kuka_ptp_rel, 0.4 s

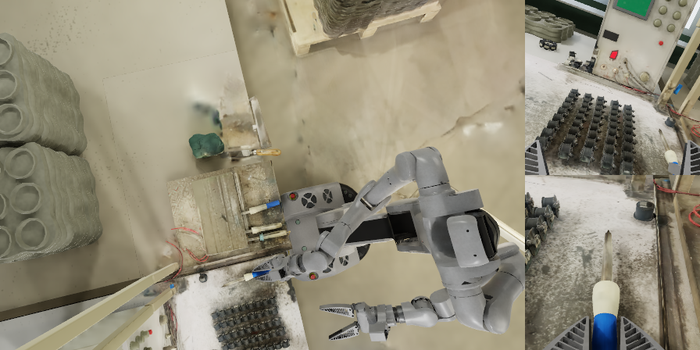R joints -68 9 -30 -109 20 -61 -40, 580 53 11, 75 10 -65, 14 -99 0, 23. L joints 141 -18 -8 -168 -16 30 -12, 364 253 184, 95 -1 -33, 10 -94 32, 119. Camera 523 -195 1444, -4 -11 -99, -97 23 2

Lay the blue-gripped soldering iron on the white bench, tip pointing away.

R: PTP_REL {A1 0.66, A2 0.98, A3 -0.10, A4 2.01, A5 -0.16, A6 0.56, A7 -0.89}
R: GRIP(0.0)
